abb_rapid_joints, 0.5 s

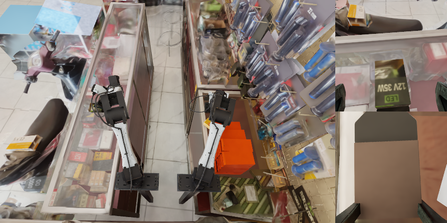R joints -17 151 93 -4 -9 -16, 524 -284 27, 48 2 -88, 3 -100 0, 51. L joints 18 143 99 -16 -51 -52, 473 444 170, 6 84 -54, 100 -8 -1, 91. Camera -154 13 1119, 51 0 -86, 2 -100 2
T_ROB_R: MoveAbsJ [-17.2,151.2,92.8,-4.4,-9.2,-16.4], vmax, fine, tool0;
T_ROB_R: g_MoveTo 51.2;
T_ROB_L: MoveAbsJ [18.2,143.3,99.5,-15.7,-51.2,-51.9], vmax, fine, tool0;
T_ROB_L: g_MoveTo 90.6;

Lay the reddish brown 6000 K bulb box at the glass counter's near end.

T_ROB_R: MoveAbsJ [-12.8,140.8,97.6,-22.3,-20.1,-2.1], vmax, fine, tool0;
T_ROB_R: g_MoveTo 36.4;
T_ROB_L: MoveAbsJ [16.0,125.7,78.7,3.8,-24.8,-18.3], vmax, fine, tool0;
T_ROB_L: g_MoveTo 91.1;
